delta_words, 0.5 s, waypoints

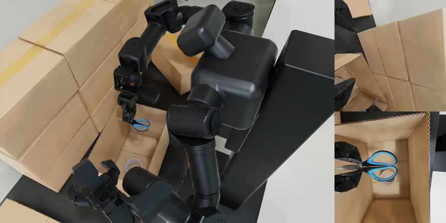R -170 918 575, -7 98 -16, -35 -17 -92, 16. L -263 763 282, -54 58 61, 75 0 67, 95. Camera 1229, 0 83 56, 100 1 0

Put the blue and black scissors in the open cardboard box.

R right 3 down 140 near 1 tipaway 0 close 16
